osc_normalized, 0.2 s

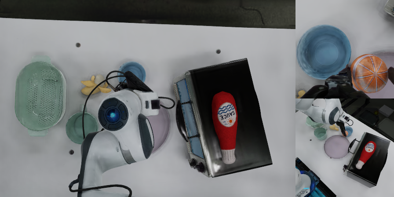R 556 29 125, 17 -18 -97, -66 -75 2, 53. Camera 499 32 1044, 5 -3 -100, 2 -100 4

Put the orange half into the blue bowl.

[0.266, 0.114, -0.078, 0.005, -0.010, 0.024, 0.70]
